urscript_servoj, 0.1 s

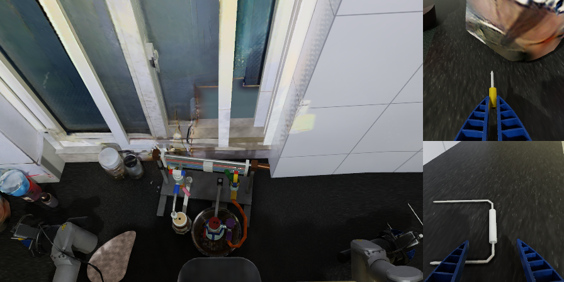R joints -30 -80 82 -83 -7 60 55, 269 -709 36, 28 -82 -50, -94 -34 4, 61. L joints -5 46 -5 -84 -16 81 -6, 298 666 64, 10 87 -48, 99 -11 0, 9. Camera 45 -24 1316, 45 1 -89, -1 -100 -2
servoj([-0.5214, -1.3955, 1.4285, -1.4429, -0.1216, 1.0469, 0.9570]) # right
rq_move(103) # right
servoj([-0.0823, 0.7985, -0.0921, -1.4585, -0.2797, 1.4066, -0.1006]) # left
rq_move(233) # left

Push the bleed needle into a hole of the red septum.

rq_move(101) # right
servoj([0.0184, 0.8859, -0.1213, -1.5522, -0.3848, 1.3517, -0.0749]) # left
rq_move(255) # left
